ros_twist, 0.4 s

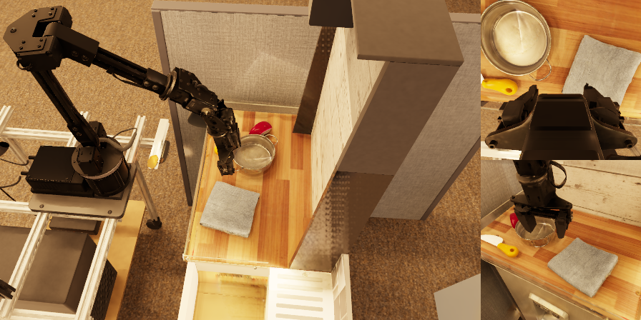R 257 24 91, 17 -1 -99, 14 -99 3, 48. Camera 323 -428 754, -5 56 -83, 100 9 0

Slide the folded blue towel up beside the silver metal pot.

twist: {linear: {x: -0.015, y: -0.089, z: -0.046}, angular: {x: 0.05, y: 0.01, z: -0.24}}
gripper: {position: 0.048}
